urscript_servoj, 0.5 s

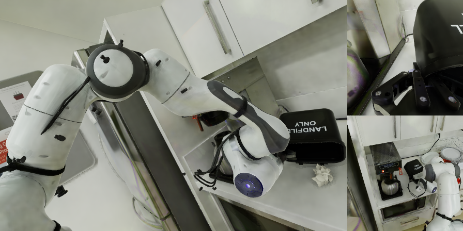R joints -35 48 1 -108 140 126 21, 669 -311 88, 96 -2 -27, -6 -99 -15, 6. Camera -43 -522 472, 75 65 -11, 54 -71 -45
servoj([-0.6076, 0.8343, 0.0205, -1.8801, 2.4520, 2.2001, 0.3700])
rq_move(238)

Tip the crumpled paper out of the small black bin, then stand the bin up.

servoj([-0.6257, 0.7986, 0.0447, -1.9347, 2.4374, 2.1806, 0.3775])
rq_move(254)
